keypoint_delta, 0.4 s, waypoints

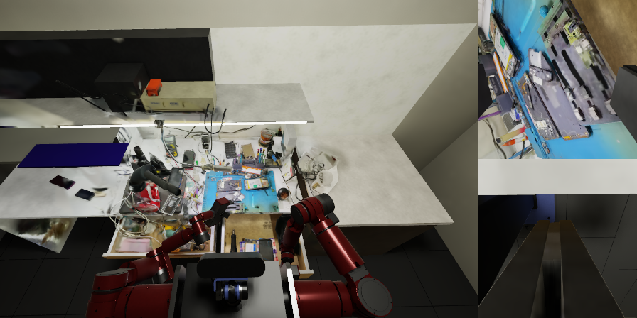R 204 1237 191, 0 98 -18, 100 0 1, 0. L -75 1090 535, 48 69 54, -46 72 -52, 78. Camera 1186, -1 77 64, 100 1 0

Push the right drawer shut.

R500500511501500501501500501 L500500500498503498502497502
